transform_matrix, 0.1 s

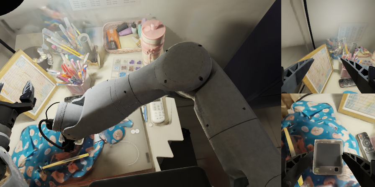R 269 234 54, 9 33 -94, 97 -26 1, 78. L 393 351 244, 94 -3 -34, -4 -100 0, 78. Camera 82 5 827, 37 -5 -93, -13 -99 0
right matrix: 0.240 0.966 0.092 0.269 0.909 -0.257 0.328 0.234 0.341 0.005 -0.940 0.054; gripper: 0.078
left matrix: 0.337 -0.036 0.941 0.393 -0.012 -0.999 -0.034 0.351 0.941 0.000 -0.337 0.244; gripper: 0.078

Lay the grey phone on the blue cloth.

right matrix: 0.241 0.966 0.089 0.267 0.910 -0.257 0.326 0.230 0.338 0.003 -0.941 0.063; gripper: 0.079
left matrix: 0.337 -0.037 0.941 0.393 -0.012 -0.999 -0.035 0.351 0.941 0.001 -0.338 0.244; gripper: 0.079
